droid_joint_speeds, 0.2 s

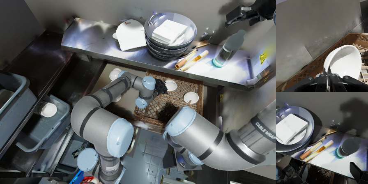R joints 44 -102 42 -53 -69 -43, 373 -356 746, 51 -1 -86, 2 -100 3, 87. L joints -120 -107 -103 -171 -78 -151, 494 -193 204, 69 -63 -35, -72 -57 -40, 5. Camera -86 38 1063, 51 -3 -86, -5 -100 0

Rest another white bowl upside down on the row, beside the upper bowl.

[0.00, 0.00, 0.00, 0.00, 0.00, 0.00, 0.00, 0.09, 0.36, -0.05, -0.26, -0.21, 0.37, 1.00]
